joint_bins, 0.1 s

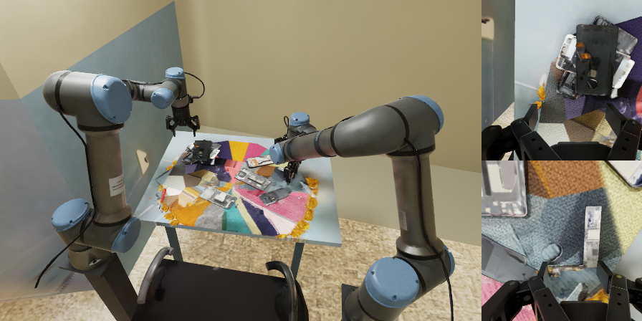R joints -49 -120 -102 -49 90 -30, 542 -180 21, -1 0 -100, 94 -34 -1, 66. L joints -91 -108 -99 -63 90 -15, 577 331 138, 0 0 -100, 23 -97 0, 87. Camera -461 -185 971, 73 18 -66, 23 -97 0

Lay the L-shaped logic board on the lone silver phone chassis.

132 131 128 125 128 132 165 128 128 128 128 128 128 255
